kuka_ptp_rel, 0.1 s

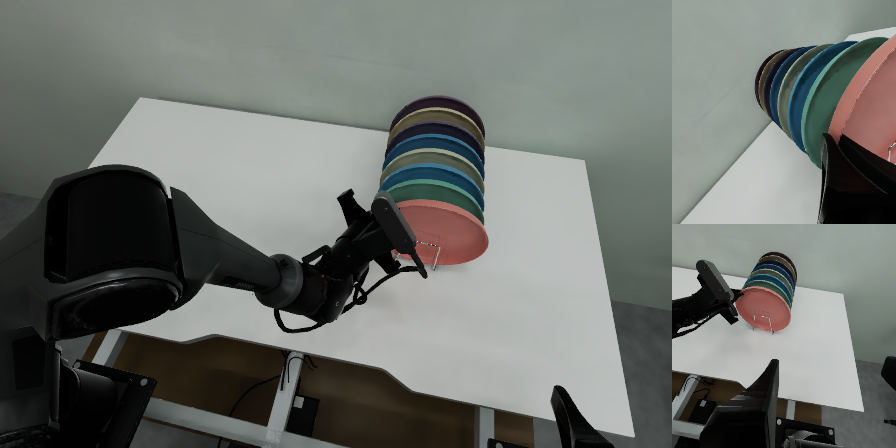R joints 0 0 -28 5 68 -12, 84 -280 321, 81 6 -59, 14 -99 9, 100. L joints -58 127 -57 -42 -54 55, 351 -72 168, 86 -40 -30, -50 -64 -58, 4. Camera 22 -36 661, 50 9 -86, 17 -99 0

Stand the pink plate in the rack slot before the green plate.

L: PTP_REL {A1 -0.01, A2 0.04, A3 -0.07, A4 -0.04, A5 0.02, A6 0.05}
L: GRIP(0.0)
